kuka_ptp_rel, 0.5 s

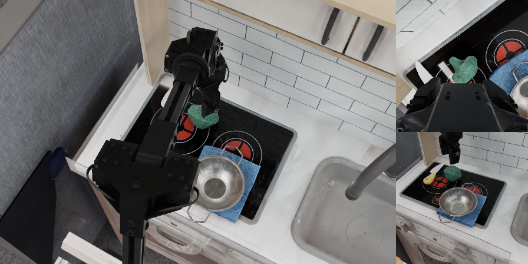R joints 15 25 -2 1 66 49, 370 102 87, 0 1 -100, -56 -83 -1, 55. Camera -10 -103 852, 38 21 -90, 48 -88 0

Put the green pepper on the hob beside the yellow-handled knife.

END
